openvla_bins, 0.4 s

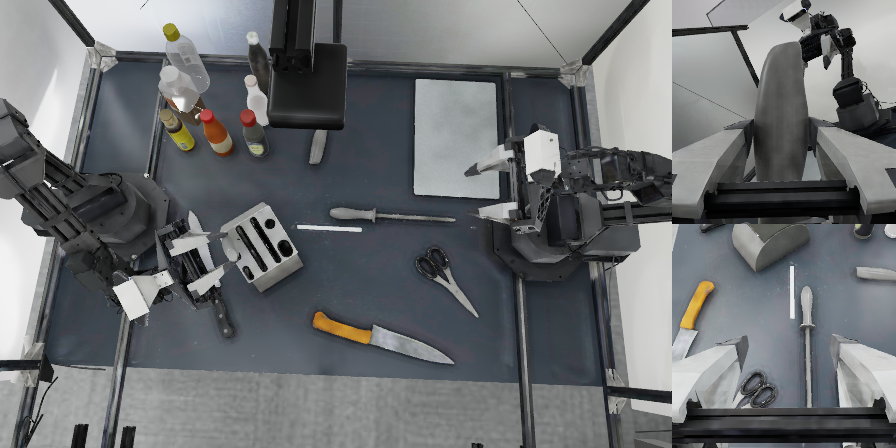R 229 -54 781, -81 12 57, 4 -96 26, 62. L -179 40 765, 90 -36 -23, 40 90 17, 40. Camera 1037, 0 -26 -96

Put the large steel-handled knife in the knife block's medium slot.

128 128 128 128 128 128 255 127 128 135 128 128 128 0
